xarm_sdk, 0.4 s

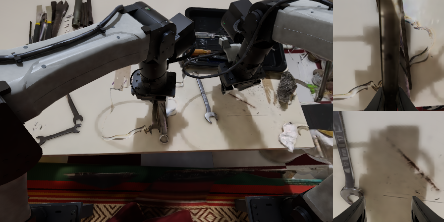R 329 -202 78, -3 -2 -100, 19 -98 1, 46. L 294 19 87, -2 0 -100, -9 -100 0, 14. Camera 59 2 557, 39 -2 -92, -3 -100 1
right.set_servo_cartesian([328.8, -202.0, 77.9, 179.1, 2.1, 11.0])
right.set_gripper_position(399)
left.set_servo_cartesian([294.2, 19.3, 86.5, 180.0, 1.0, -5.1])
left.set_gripper_position(120)

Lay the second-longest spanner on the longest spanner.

right.set_servo_cartesian([328.4, -205.2, 89.6, 179.4, 0.6, 11.2])
right.set_gripper_position(398)
left.set_servo_cartesian([294.4, 6.8, 75.3, 178.9, 0.6, 0.6])
left.set_gripper_position(0)
